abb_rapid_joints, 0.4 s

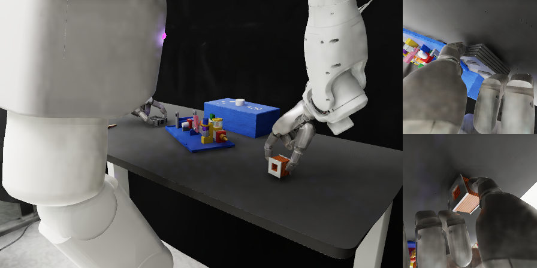R joints 111 -48 -84 79 -114 -49 31, 292 -358 31, -15 -4 -99, -40 -91 9, 35, tips -43 -78 196, -41 -122 197, -19 -80 97, 0 -82 92, 20 -87 81. L joints 51 -60 -1 80 -87 -23 6, 408 231 14, 8 -56 -82, 99 15 0, 59, tips -50 68 199, -49 137 200, -17 78 100, 1 80 93, 21 82 84. Camera -416 -699 347, 73 62 -30, 65 -76 0
T_ROB_R: MoveAbsJ [110.5,-47.9,-84.1,78.9,-114.5,-49.3,30.8], vmax, fine, tool0;
T_ROB_R: g_MoveTo 34.7;
T_ROB_R: Set_thumb [-43.4,-77.9,196.4];
T_ROB_R: Set_index [-41.1,-122.1,196.8];
T_ROB_R: Set_middle [-19.2,-79.8,96.6];
T_ROB_R: Set_ring [0.3,-82.0,92.4];
T_ROB_R: Set_little [20.0,-87.4,80.9];
T_ROB_L: MoveAbsJ [50.8,-59.7,-1.1,80.3,-87.1,-23.3,5.9], vmax, fine, tool0;
T_ROB_L: g_MoveTo 58.6;
T_ROB_L: Set_thumb [-49.9,67.8,199.5];
T_ROB_L: Set_index [-48.8,137.1,199.8];
T_ROB_L: Set_middle [-16.6,78.2,100.3];
T_ROB_L: Set_ring [1.2,79.6,93.0];
T_ROB_L: Set_little [20.8,82.4,84.1];

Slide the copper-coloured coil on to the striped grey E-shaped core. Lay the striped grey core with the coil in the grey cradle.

T_ROB_R: MoveAbsJ [116.4,-50.2,-85.4,82.6,-115.4,-47.0,33.0], vmax, fine, tool0;
T_ROB_R: g_MoveTo 0.0;
T_ROB_R: Set_middle [-19.2,-79.9,96.5];
T_ROB_R: Set_little [20.0,-87.5,80.9];
T_ROB_L: MoveAbsJ [52.4,-63.2,-0.7,85.4,-87.5,-21.8,4.1], vmax, fine, tool0;
T_ROB_L: g_MoveTo 15.5;
T_ROB_L: Set_ring [1.2,79.7,92.9];
